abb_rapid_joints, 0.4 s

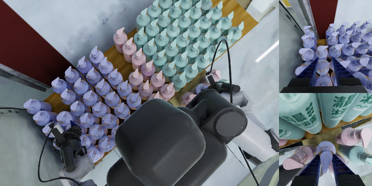R joints 54 -22 -14 -108 -51 32 -105, 16 -454 69, 41 -16 -90, -36 -93 0, 34. L joints 12 23 -3 -139 16 66 81, 372 230 259, 76 -12 -64, -16 -99 0, 50. Camera 119 -17 1230, 12 -12 -99, -69 -72 0
T_ROB_R: MoveAbsJ [54.5,-22.1,-14.1,-108.0,-50.5,31.6,-104.9], vmax, fine, tool0;
T_ROB_R: g_MoveTo 34.0;
T_ROB_L: MoveAbsJ [12.0,22.9,-3.1,-138.5,15.6,65.5,81.1], vmax, fine, tool0;
T_ROB_L: g_MoveTo 49.8;

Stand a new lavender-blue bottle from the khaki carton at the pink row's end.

T_ROB_R: MoveAbsJ [56.5,-22.3,-15.2,-111.2,-50.6,32.6,-104.1], vmax, fine, tool0;
T_ROB_R: g_MoveTo 0.0;
T_ROB_L: g_MoveTo 50.3;
